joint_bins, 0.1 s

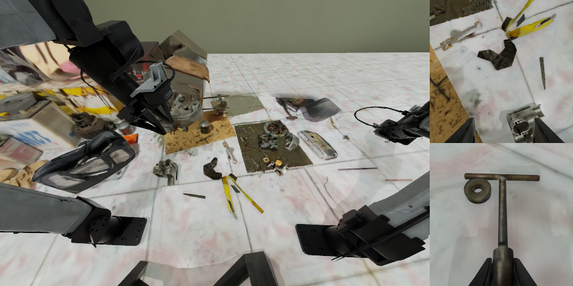R joints -47 130 86 3 0 0, 403 -762 36, 51 -55 -66, -73 -68 0, 16. L joints -19 88 89 -86 33 79, 228 153 240, -10 -55 -83, -98 17 1, 44. Camera -13 4 464, 62 4 -78, 4 -100 -2

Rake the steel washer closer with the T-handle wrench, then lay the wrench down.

128 126 126 128 128 128 0 128 128 128 128 128 128 115
